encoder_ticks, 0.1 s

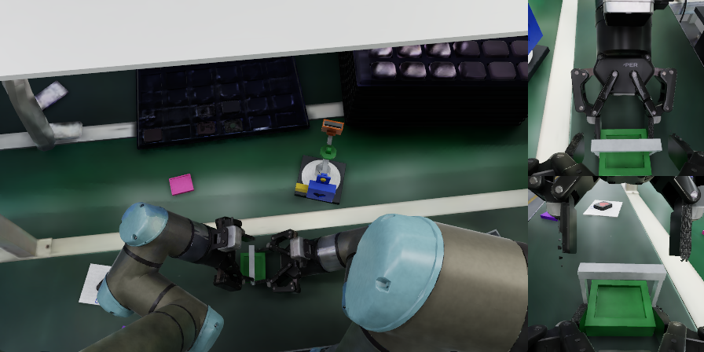R joints 69 -76 155 -148 -39 64, 320 -17 17, 8 81 -59, 100 -9 1, 67. L joints 51 -83 146 -175 -119 -129, 323 6 79, -5 -59 -81, -100 9 0, 86. Camera 72 2 1024, 43 -5 -90, -11 -99 0
2830,1187,3807,360,1599,2781,67,2628,1099,3704,57,692,581,86

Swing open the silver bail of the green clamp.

2830,1187,3807,360,1599,2781,58,2623,1109,3706,45,694,576,86
